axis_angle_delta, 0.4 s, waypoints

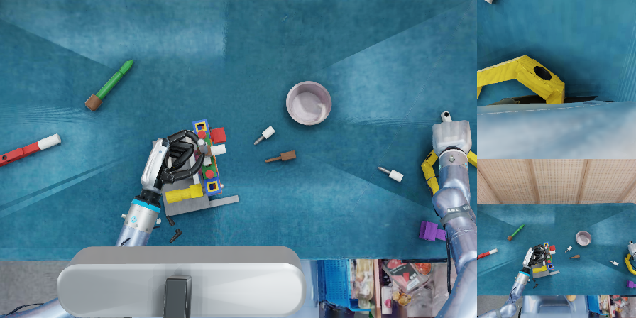R 445 -534 14, -23 -7 -97, 97 -4 -23, 16, tips -14 96 110, -33 107 139, -35 76 91, -47 74 74, -61 70 60. L 401 38 250, 23 -92 31, 97 24 1, 13, tips 6 97 111, 29 106 142, 31 83 91, 43 84 73, 56 79 58. Camera 235 -33 1152, 16 0 -99, 1 -100 0

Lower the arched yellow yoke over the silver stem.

right position: -0.2 10.2 10.3; rotation: 0.48 -0.86 0.20 15.3; gripper: 0.0
left position: 0.0 0.0 0.0; gripper: 0.0; thumb: 0.0 0.0 0.0; index: 0.0 -0.1 0.0
